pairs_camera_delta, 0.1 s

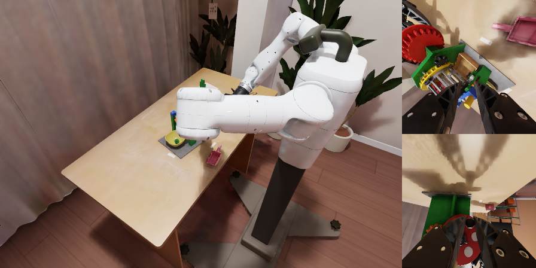R 132 -113 1223, -60 79 -10, 72 48 -50, 16. L -6 -49 1070, -20 19 96, -20 95 -23, 28. Camera 856, 0 -72 -69

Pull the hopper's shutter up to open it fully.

R: position x=+4 y=+0 z=-4 rotation rx=+0.0 ry=+0.0 rz=+0.1 grip=-16 | L: position x=+0 y=+0 z=+0 grip=+1
